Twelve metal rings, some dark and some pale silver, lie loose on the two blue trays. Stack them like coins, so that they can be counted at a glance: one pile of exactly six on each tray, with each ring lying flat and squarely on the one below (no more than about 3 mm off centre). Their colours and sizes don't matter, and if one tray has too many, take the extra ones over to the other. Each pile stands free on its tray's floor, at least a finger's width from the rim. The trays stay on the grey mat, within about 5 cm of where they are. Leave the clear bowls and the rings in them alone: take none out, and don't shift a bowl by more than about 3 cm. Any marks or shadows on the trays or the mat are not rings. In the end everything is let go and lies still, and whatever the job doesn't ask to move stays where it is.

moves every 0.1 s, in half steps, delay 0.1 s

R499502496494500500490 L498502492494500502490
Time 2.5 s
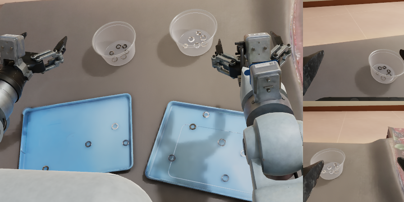C558 R519668386496530595600499504102e524657224 L412666401523528593597501475102e376658242

R495504491490502501490 L496504487488498501490
R491500484480502502483 L492502473478498504483e466492506
R487506477470502503488e528500525 L491504461471498506488e456490513
R483500471463504500483e695434565 L489504449463498509482
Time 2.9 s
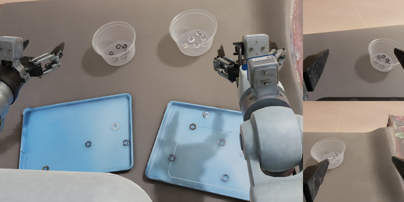C558 R518672382497546589600502502084e532654228 L410669395520544587597499477084e367654246

R479510464456504500488 L491510438457496508487
R475536443438502495482e751356650 L481538414440498517482e253334654
R476554424424504495488e704348681 L476556388425498522488e297316671
R484566409412504492482e653354691 L462570369415496524483e343316672
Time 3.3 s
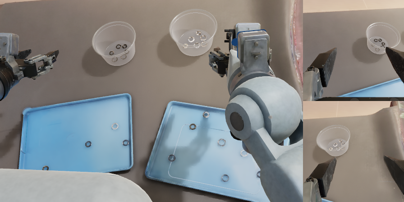C558 R512673378496564576600507499064e558643244 L411670387519563575598493480064e341640262

R492572400406506492488e600374690 L446576357408496528488e386330662
R499576396405508490482e556402673 L436582350406494529482e425354638
R502576398407508489488e520428657 L430580350409494530487e455382617
R497570409418506490482e508434637 L431578362418494528482e475416588
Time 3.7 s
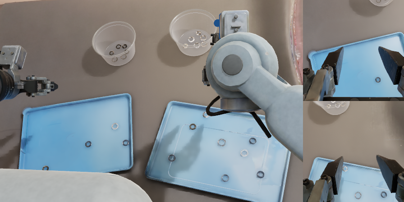C558 R507686363497592538600506493044e570629268 L407683366511592538599495485044e327621282

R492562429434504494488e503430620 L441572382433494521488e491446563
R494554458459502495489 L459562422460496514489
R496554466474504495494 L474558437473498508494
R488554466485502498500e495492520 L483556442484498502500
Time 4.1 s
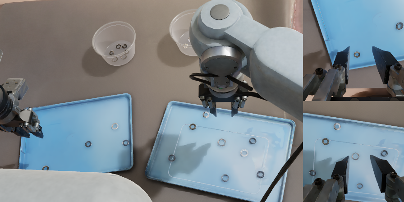C558 R504697350500600503599501489030e570620284 L399697346500600504599500488030e324613291

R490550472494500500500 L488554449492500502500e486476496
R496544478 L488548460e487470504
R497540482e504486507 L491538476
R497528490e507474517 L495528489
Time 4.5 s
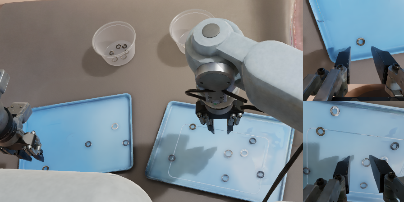C558 R501706345499600500599501489029e570620286 L397706339500600501599501488029e323610290

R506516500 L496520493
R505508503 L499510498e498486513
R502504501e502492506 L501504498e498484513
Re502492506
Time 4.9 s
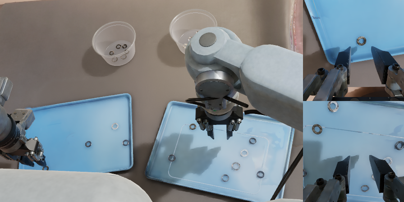C558 R502708345499600500599501490029e570617288 L397709338499600500599501488029e323609291

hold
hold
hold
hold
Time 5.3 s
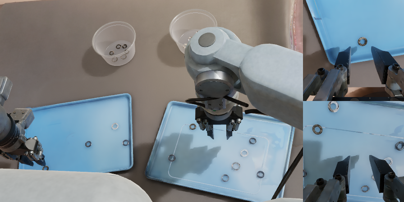C558 R502708345500600500599500489029e572616286 L396709338499600500599501488029e323609291

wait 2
R514500469
R527498440
R529498421
R523498421e541452461
R511498451e525462485
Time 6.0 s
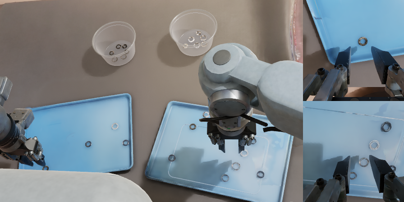C558 R508708332499600500599501488029e577612280 L396709338499600500599501488029e323609291

R504496484
R496496501
hold
hold
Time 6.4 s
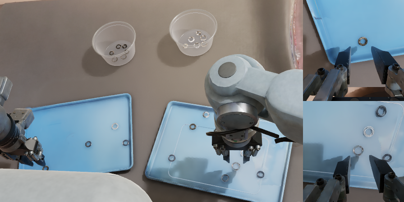C558 R509708331500600500599500489029e579609279 L396709338499600500599501488029e323609291

R498506499 L502506499
R498512499 L504510499
R499512496 L506510498
R501512498e501484516 L506510498e501488516
R499514498e499482519 L506512498e501484518
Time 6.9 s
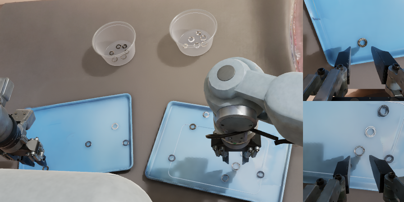C558 R508710330499600500599501489029e579609279 L398710338500600500599500489029e323609292

R504510501 L498508501
R502510501 L500510500
R501514502 L502512501
R500512500e498490513 L504508499e501490512
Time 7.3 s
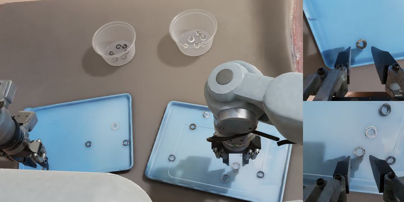C558 R509712331500600501599500489029e579607281 L397712338499600500599501488029e323607294

R501510498e498488515 L501508498e500486515
R502508501 L498508501
R501510502 L498510501
R500510500 L500508500
